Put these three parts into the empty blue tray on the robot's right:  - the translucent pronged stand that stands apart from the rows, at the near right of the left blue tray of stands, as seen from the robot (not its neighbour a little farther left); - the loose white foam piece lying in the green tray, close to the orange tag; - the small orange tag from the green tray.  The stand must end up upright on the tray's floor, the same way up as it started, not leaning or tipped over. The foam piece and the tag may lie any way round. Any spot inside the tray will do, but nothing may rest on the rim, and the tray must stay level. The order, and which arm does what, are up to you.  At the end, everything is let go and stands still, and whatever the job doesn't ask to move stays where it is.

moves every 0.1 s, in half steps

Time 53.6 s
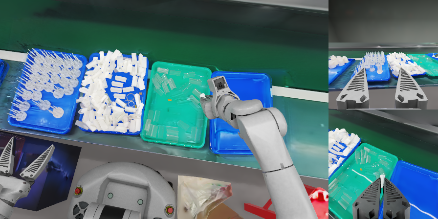C576 R542717314488591539595500531009e558633204 L394692272519537591598498480119e360638113

R623506528500526500492
R599510527500524500492
R579520522500522500492
R554536515500512500492
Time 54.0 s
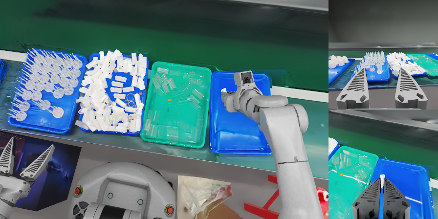C576 R561719319494591541599500516009e556633207 L394692272519537591598498480119e360638113

R543548508
R520550502
R506540499
R501534496
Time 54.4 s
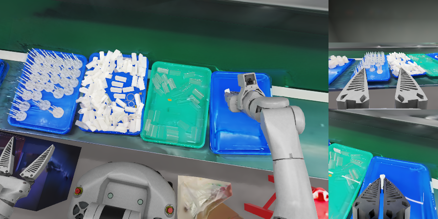C576 R565726321494591541599500515009e554636208 L394692272519537591598498480119e360638113

R501530494
R501520496
R501512496
R501508496
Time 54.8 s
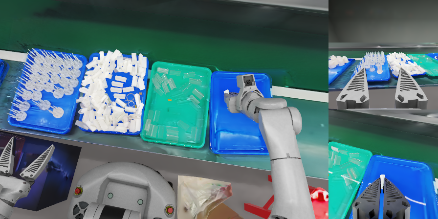C576 R564729321494591541599500515009e554637209 L394692272519537591598498480119e360638113

R501506494
R501506494
R501506496
R502504498
hold
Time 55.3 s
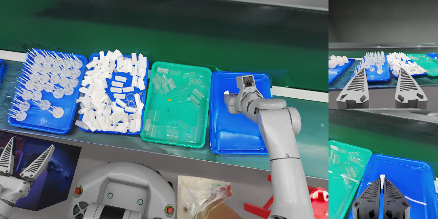C576 R565730320494591541599500515009e553637209 L394692272519537591598498480119e360638113

hold
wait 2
R500498500500500500518
R500496500500500500518
R498476500500500500515
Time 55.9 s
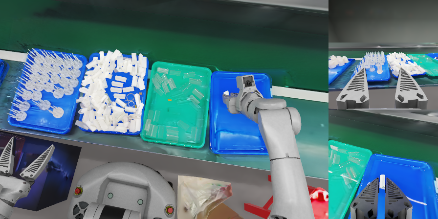C576 R565729320494591541599500515024e554636208 L394692272519537591598498480119e360638113

R496454499
R482436499502494500500
R466430495502486502500
R448446494505466505500
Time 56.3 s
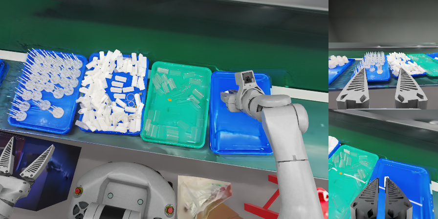C576 R559719319489591541597501524024e556632207 L394692272519537591598498480119e360638113

R445466491507450503500
R432478493509444506500
R423484495511444508500
R418490494511444508496
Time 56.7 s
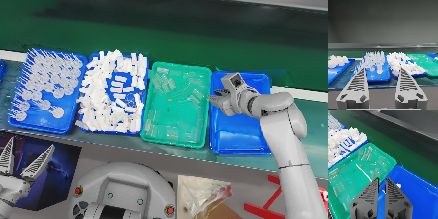C576 R544716317470588537580502560024e558631204 L394692272519537591598498480119e360638113

R420492493511444506500
R418494494511444506495
R418498492509444506500e471524533
R422512491507452505500e467528534
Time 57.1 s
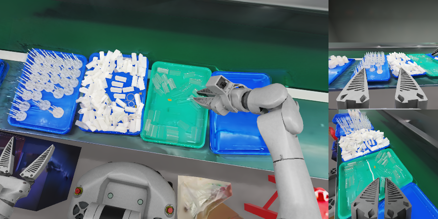C576 R529715316454584528552500586019e555633208 L394692272519537591598498480119e360638113

R421528489505462507500
R432536491502480502500
R440538492500494500500
R461532492
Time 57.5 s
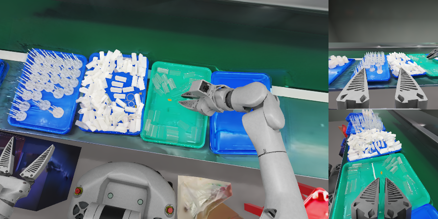C576 R516721314449583523540499592019e552637210 L394692272519537591598498480119e360638113

R475524491
R489514496
R494506497
hold
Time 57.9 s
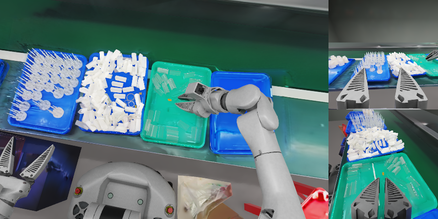C576 R514723314449583523540499592019e552638210 L394692272519537591598498480119e360638113

hold
hold
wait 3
R484508509
R468514518
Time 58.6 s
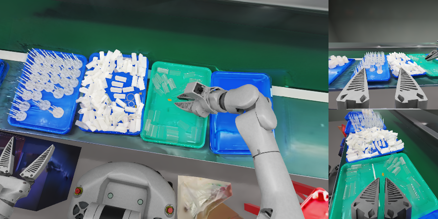C576 R512724315449583523540499591019e551639211 L394692272519537591598498480119e360638113

R455518522
R453520523
R464524515
R478526510
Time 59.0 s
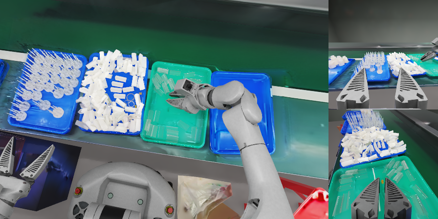C576 R505728318449583523541500591019e547641215 L394692272519537591598498480119e360638113

R491524504
R495520503
R498514502
R498510502
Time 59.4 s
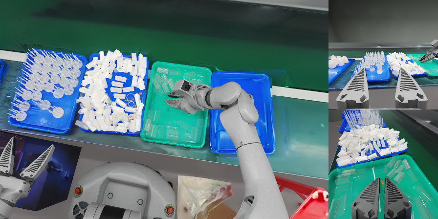C576 R504731319449583523541500591019e545642215 L394692272519537591598498480119e360638113

R500510500
R500512498
R500500500
R500500500
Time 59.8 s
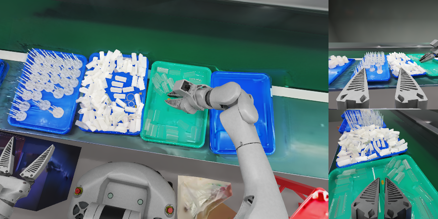C576 R504731319449583523541500591019e545642215 L394692272519537591598498480119e360638113

R500492498
R502492500
R504492503
R504496503
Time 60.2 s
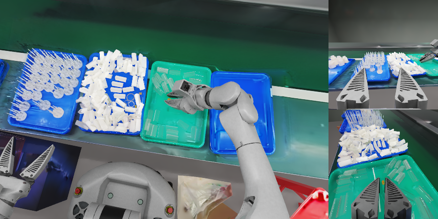C576 R504731319449583523540500591019e545642215 L394692272519537591598498480119e360638113

R502496502
hold
R504496503
R505498505
R506502503
hold
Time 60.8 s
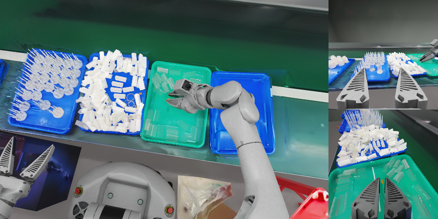C576 R505731319449583523541500591019e545642216 L394692272519537591598498480119e360638113

R498502502
R498504502
R498504500
R498504498
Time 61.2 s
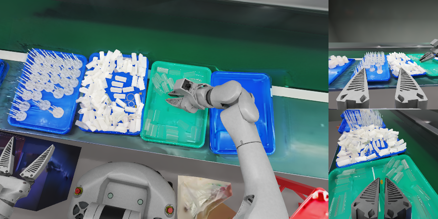C576 R505731320449583523541499591019e545642216 L394692272519537591598498480119e360638113

R498504498
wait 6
R498502500
R498502500
R498504500
R500504500
R500504500
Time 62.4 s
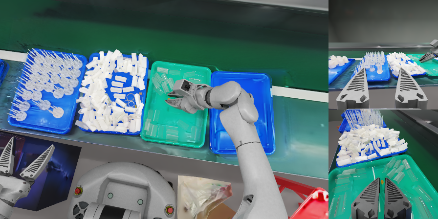C576 R504731319449583523540499592019e544642216 L394692272519537591598498480119e360638113

R500506500
R500506500
R500508500
R500508500
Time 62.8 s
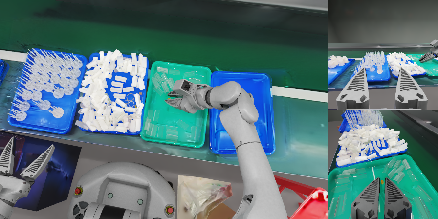C576 R504731319449583523540499592019e544642216 L394692272519537591598498480119e360638113

R500508498
R500500500500500500500
R500500500
R500492500
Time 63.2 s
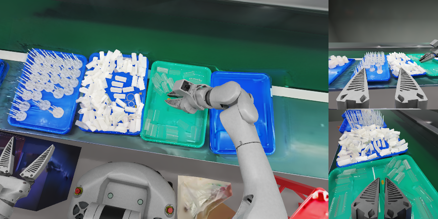C576 R504731319448583523539499592019e544642216 L394692272519537591598498480119e360638113

R500492500
R502492500
R504494503
R504496503
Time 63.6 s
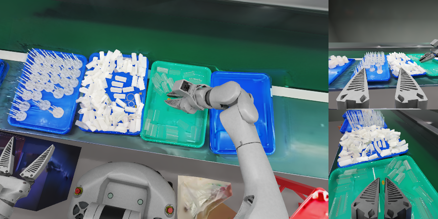C576 R504731319448583523539499592019e545642216 L394692272519537591598498480119e360638113

R504496503
R502496502
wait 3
R500500502
R502502502
R502504502
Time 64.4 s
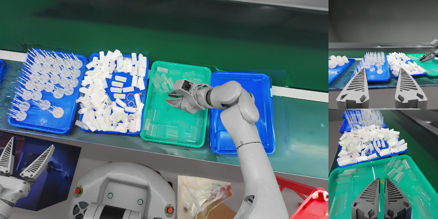C576 R505731319449583523540499592019e545642216 L394692272519537591598498480119e360638113

R498506502
R496506499
R496508497
R496506497
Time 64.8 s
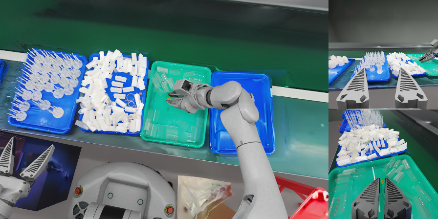C576 R505731319449583523540499592019e544642216 L394692272519537591598498480119e360638113

R496504499
R498504500
R498504500
hold
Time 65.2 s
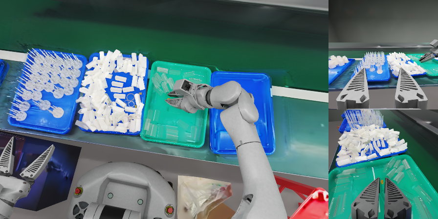C576 R504731320448583523540499592019e544643216 L394692272519537591598498480119e360638113

hold
hold
hold
R500504498
R500504498
R500504498
R500504498
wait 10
R500504498500500500495
R500504498500500500495
R500504500500500500495
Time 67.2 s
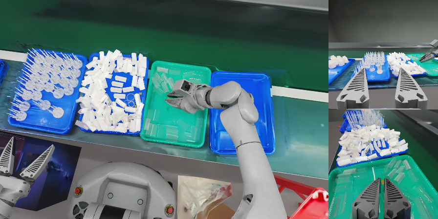C576 R504731319448582523539499592014e544643216 L394692272519537591598498480119e360638113

R502502500500502500495
R504502501500502498495
R504502501498502498495
R506502501498502500495
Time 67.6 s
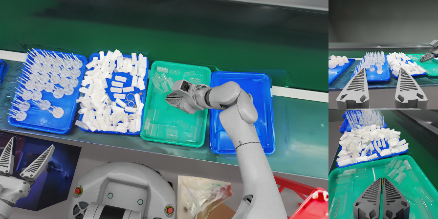C576 R503732319448582523539500592004e544643216 L394692272519537591598498480119e360638113

R506500501500500500495
R506500501
hold
R502500500500500500509
R502488500
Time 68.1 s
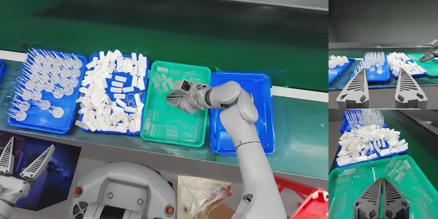C576 R504731319448583523539499592004e544642216 L394692272519537591598498480119e360638113

R502474500
R500470500
R500474502
R498482502
